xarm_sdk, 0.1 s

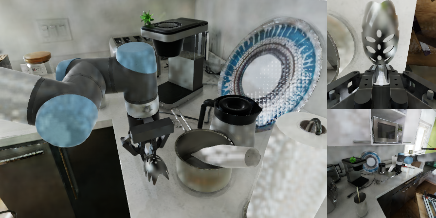R 545 34 108, 4 8 -100, -100 -5 -4, 12. Camera 459 -420 534, 24 82 -52, 95 -30 -3
arm.set_servo_cartesian([544.7, 33.6, 108.3, -177.5, 4.3, -86.8])
arm.set_gripper_position(120)

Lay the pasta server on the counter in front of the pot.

arm.set_servo_cartesian([541.7, 4.3, 49.5, -179.8, 6.6, -90.5])
arm.set_gripper_position(0)
